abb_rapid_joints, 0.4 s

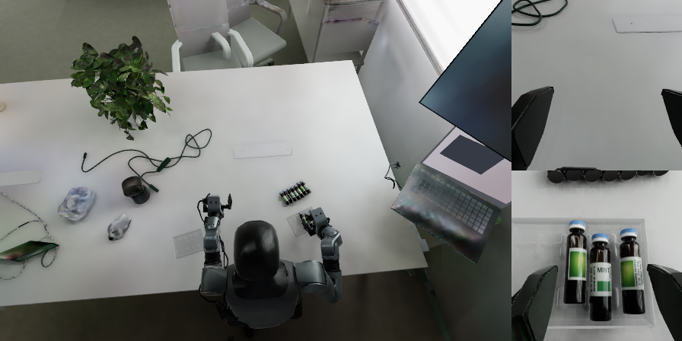R joints -2 -23 -17 -27 -3 55 48, 248 -227 35, 65 26 -71, 36 -93 -1, 65. L joints -17 10 7 -21 -8 41 -5, 360 157 82, 94 -11 -33, -10 -99 3, 82. Camera -83 12 1144, 46 -1 -89, -5 -100 -1
T_ROB_R: MoveAbsJ [-2.4,-23.0,-16.8,-27.5,-3.0,55.1,48.0], vmax, fine, tool0;
T_ROB_R: g_MoveTo 65.5;
T_ROB_L: MoveAbsJ [-17.3,9.7,6.6,-20.5,-8.2,41.4,-5.3], vmax, fine, tool0;
T_ROB_L: g_MoveTo 81.8;

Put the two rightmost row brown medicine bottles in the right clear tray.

T_ROB_R: MoveAbsJ [-11.9,-27.5,-15.9,-23.7,-2.7,61.3,50.3], vmax, fine, tool0;
T_ROB_R: g_MoveTo 65.9;
